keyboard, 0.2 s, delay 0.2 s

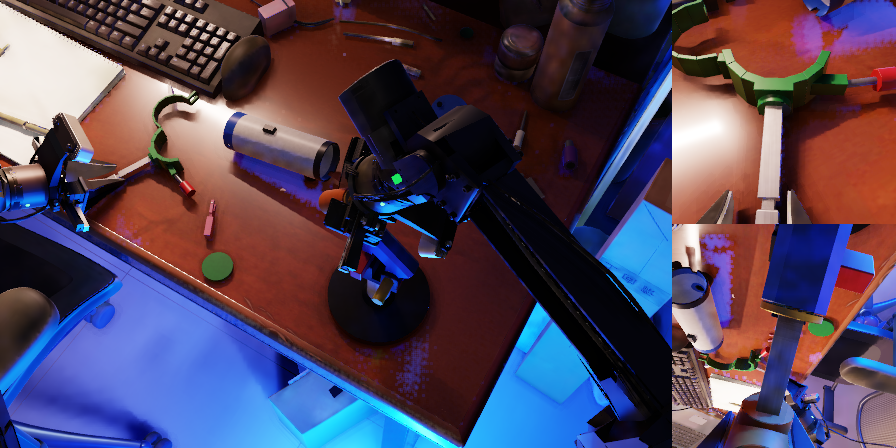R -15 668 394, -40 86 31, -31 19 -93, 27. L -345 865 557, 74 50 45, 52 0 -85, 27. Camera 879, -3 88 48, 100 3 0

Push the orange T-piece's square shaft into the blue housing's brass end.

R> d5 f6 s2 x27
